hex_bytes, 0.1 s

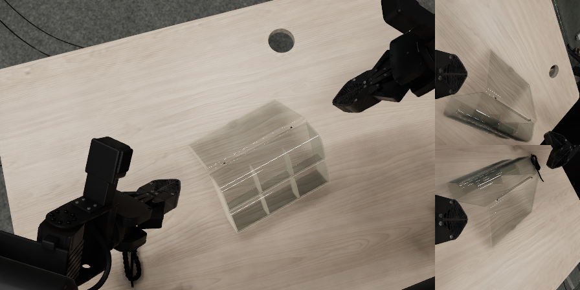R 200 835 307, -63 76 -18, 7 29 96, 0. L -68 836 162, 48 75 46, 85 -27 -45, 0. Camera 956, 0 96 27, 100 0 0

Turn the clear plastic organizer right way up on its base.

7F47E280982B8027EAFFF7EE82180C7E07EB80CFFF
